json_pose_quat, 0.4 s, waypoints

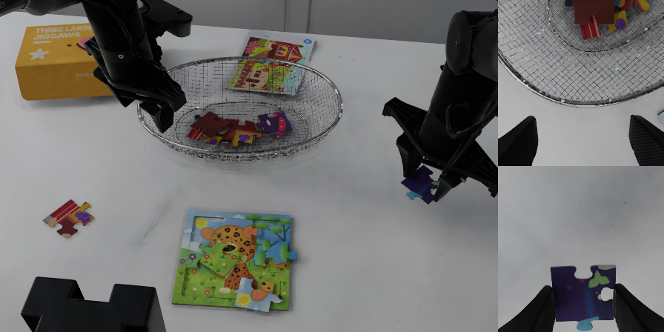R 373 -231 84, 8 1 -100, -67 -74 -6, 43. L 417 145 118, 13 -5 -99, -54 -84 -3, 68. Camera -116 -72 616, 67 10 -74, 14 -99 0
{"right": {"position": [0.373, -0.231, 0.084], "rotation": [0.021, -0.933, 0.358, -0.035], "gripper": 0.043}, "left": {"position": [0.417, 0.145, 0.118], "rotation": [0.006, 0.956, -0.283, 0.071], "gripper": 0.068}}

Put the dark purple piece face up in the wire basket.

{"right": {"position": [0.424, -0.119, 0.112], "rotation": [0.053, -0.963, 0.254, -0.073], "gripper": 0.038}, "left": {"position": [0.331, 0.217, 0.081], "rotation": [0.001, 0.959, -0.283, 0.026], "gripper": 0.069}}
